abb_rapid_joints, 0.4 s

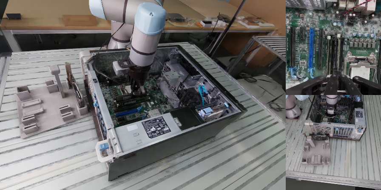R joints 60 -91 132 -130 -91 -123, 390 -77 61, -5 0 -100, -100 -5 5, 2. Camera 744 -279 491, -57 40 -72, 40 90 18
MoveAbsJ [59.9,-90.8,132.3,-129.8,-91.3,-122.7], vmax, fine, tool0;
g_MoveTo 1.8;

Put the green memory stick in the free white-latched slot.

MoveAbsJ [58.1,-90.4,131.9,-128.6,-89.1,-124.6], vmax, fine, tool0;
g_MoveTo 0.0;
